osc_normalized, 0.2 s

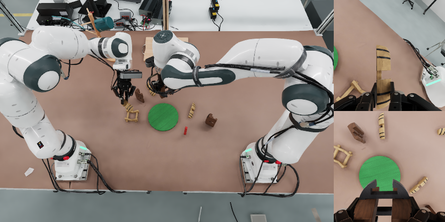R 264 -7 276, 2 -1 -100, 47 -88 2, 83. L 240 225 184, -76 3 -65, -41 75 52, 24. Camera -281 -27 1123, 44 2 -90, 2 -100 -1

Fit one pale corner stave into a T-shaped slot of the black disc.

[-0.011, 0.025, -0.032, 0.002, 0.001, 0.018, 0.02, 0.072, -0.046, 0.039, -0.177, 0.067, 0.109, 1.00]
